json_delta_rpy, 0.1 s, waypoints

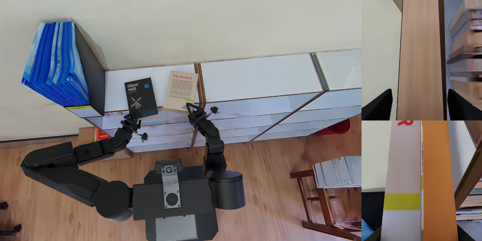R 386 -102 323, 84 54 -4, -4 0 -100, 51. L 388 142 303, 83 -56 0, 0 0 -100, 52. Camera 31 -38 1212, 31 -2 -95, -9 -100 -1

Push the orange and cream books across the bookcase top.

{"right": {"position": {"x": -13.5, "y": 10.7, "z": -7.1}, "rotation": {"roll": 0.2, "pitch": -2.0, "yaw": -3.6}, "grip": 0.09}, "left": {"position": {"x": -0.2, "y": -0.1, "z": -0.4}, "rotation": {"roll": 0.3, "pitch": -0.6, "yaw": 0.0}}}
